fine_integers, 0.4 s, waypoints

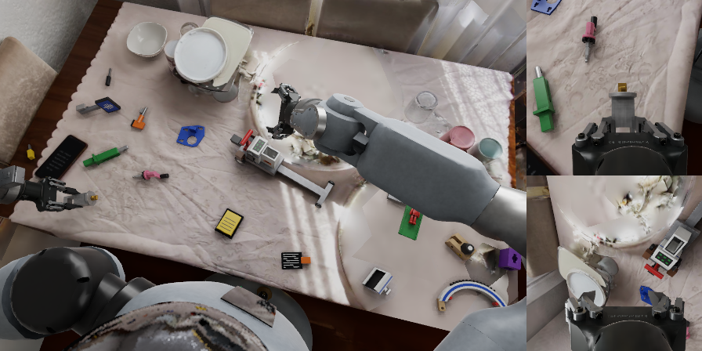R 503 177 274, 31 58 -75, -81 -26 -53, 81. L 97 586 58, 27 -34 -90, -82 -57 -3, 34. Camera 100 -12 1011, 31 16 -94, 46 -89 0
50272,17730,27390,-20558,12887,697,8082,9667,58590,5750,25665,-13470,6010,3404

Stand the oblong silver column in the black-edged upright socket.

46340,19416,28229,-17230,14789,5271,6958,18748,49803,14255,25303,-12144,10808,0
